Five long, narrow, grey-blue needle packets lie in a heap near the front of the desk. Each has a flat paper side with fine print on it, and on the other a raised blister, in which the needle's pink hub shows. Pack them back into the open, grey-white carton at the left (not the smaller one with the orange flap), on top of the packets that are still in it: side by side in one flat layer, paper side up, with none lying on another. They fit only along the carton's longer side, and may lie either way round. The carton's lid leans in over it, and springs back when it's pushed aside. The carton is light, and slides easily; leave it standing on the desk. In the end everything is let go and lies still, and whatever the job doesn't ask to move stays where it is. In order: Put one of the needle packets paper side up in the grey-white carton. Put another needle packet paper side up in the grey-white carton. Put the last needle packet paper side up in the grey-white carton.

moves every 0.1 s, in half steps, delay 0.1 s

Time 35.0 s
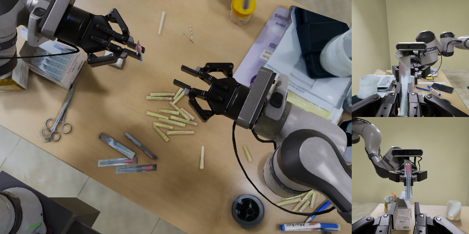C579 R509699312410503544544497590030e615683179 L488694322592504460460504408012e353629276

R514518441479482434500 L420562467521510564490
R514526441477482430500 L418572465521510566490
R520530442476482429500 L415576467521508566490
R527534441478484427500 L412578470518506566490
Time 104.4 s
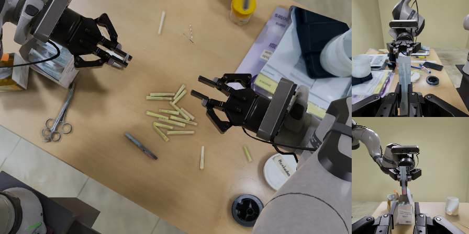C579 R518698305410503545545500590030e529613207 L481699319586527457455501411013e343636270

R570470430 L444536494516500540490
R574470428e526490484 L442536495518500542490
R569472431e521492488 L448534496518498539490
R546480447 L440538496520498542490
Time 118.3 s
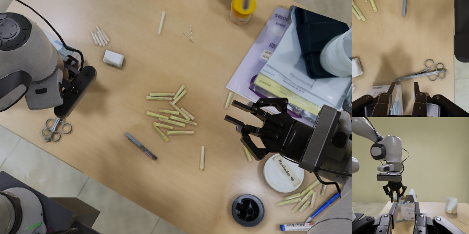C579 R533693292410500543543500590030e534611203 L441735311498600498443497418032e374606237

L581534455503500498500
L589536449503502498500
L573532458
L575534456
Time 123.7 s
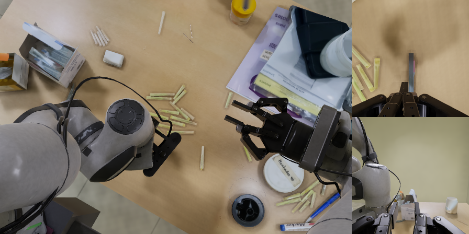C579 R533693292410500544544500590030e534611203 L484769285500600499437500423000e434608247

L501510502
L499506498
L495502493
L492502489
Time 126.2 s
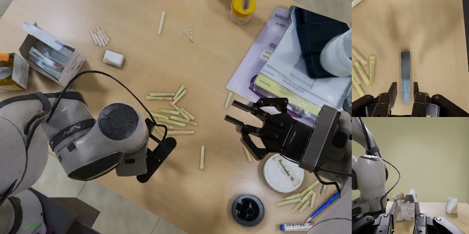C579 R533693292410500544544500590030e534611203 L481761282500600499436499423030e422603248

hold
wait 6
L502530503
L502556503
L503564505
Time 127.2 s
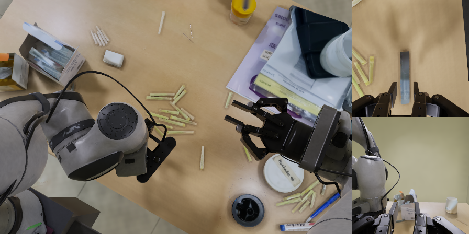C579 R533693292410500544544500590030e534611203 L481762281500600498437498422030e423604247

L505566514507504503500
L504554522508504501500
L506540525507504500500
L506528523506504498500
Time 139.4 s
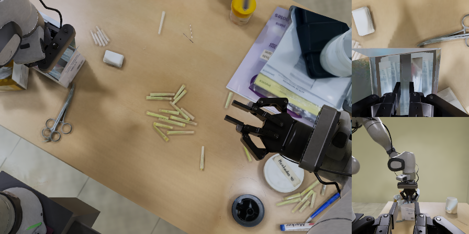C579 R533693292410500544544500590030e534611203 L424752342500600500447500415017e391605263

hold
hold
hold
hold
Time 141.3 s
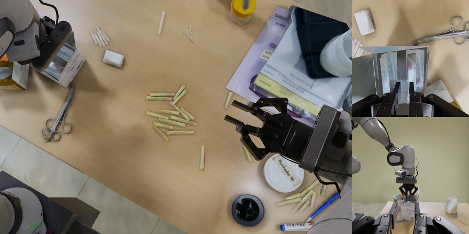C579 R533693292410500544544500590030e534611203 L422742340496600500446498416019e383605254

L499386420499498488540
L513378415500500490540
L515412432500500493540
L511450450499502496540
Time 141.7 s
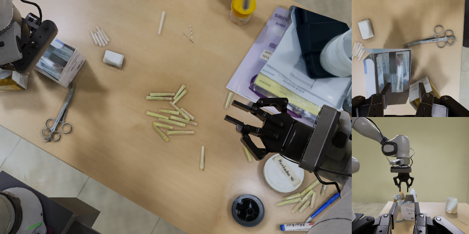C579 R533693292410500544544500590030e534611203 L421725332499600500448499415052e366609239

L504488465499502498531
L500508473497502502522
L499512478495502503512
L497512482
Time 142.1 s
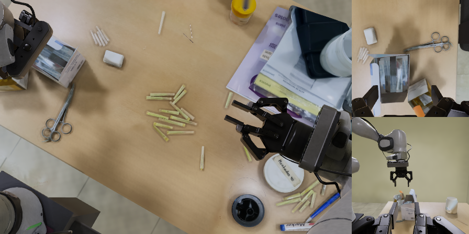C579 R533693292410500544544500590030e534611203 L422720329502600501448502415086e359613232

L498508487
L499506491
L498502497
hold
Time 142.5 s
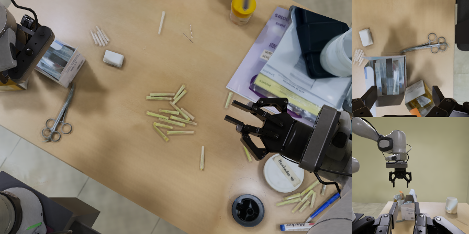C579 R533693292410500544544500590030e534611203 L422721327501600500447500415088e359613232

hold
hold
hold
hold
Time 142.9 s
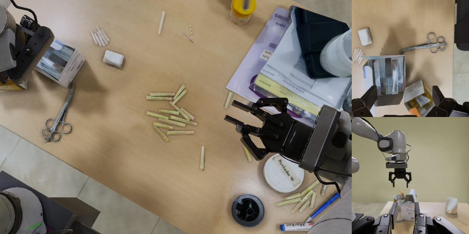C579 R533693292410500544544500590030e534611203 L421722327500600499447500415088e359613232

hold
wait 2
L502498503
hold
hold
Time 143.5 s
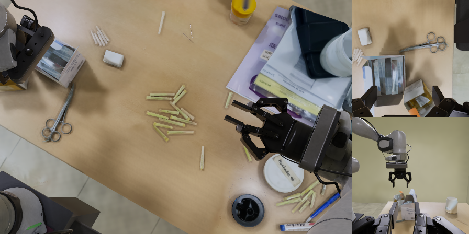C579 R533693292410500544544500590030e534611203 L421722327500600499447499415088e360612232

hold
hold
hold
hold
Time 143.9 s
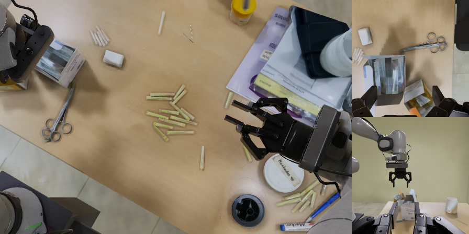C579 R533693292410500544544500590030e534611203 L421721327500600499447499415088e360612232

hold
hold
hold
hold
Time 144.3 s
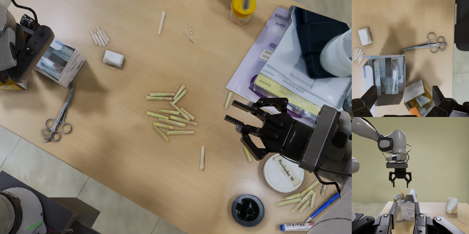C579 R533693292410500544544500590030e534611203 L421721327500600499447499415088e360612232

done
